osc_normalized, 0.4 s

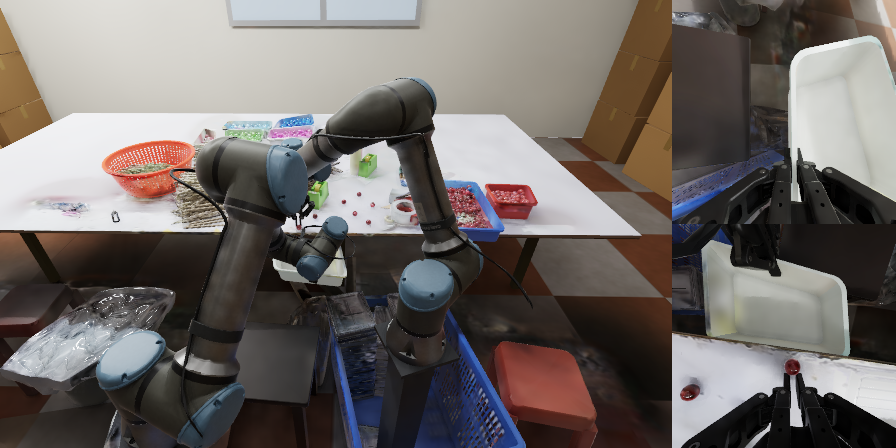R 603 -143 20, 0 0 -100, 19 98 0, 10. L 423 -136 -91, 40 19 -89, 85 -43 29, 7. Camera -499 77 782, 78 -26 -57, -32 -95 0

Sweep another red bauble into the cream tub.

[-0.055, -0.089, 0.168, 0.043, -0.021, -0.067, 0.77, 0.000, 0.000, 0.000, 0.000, 0.000, 0.000, 1.00]
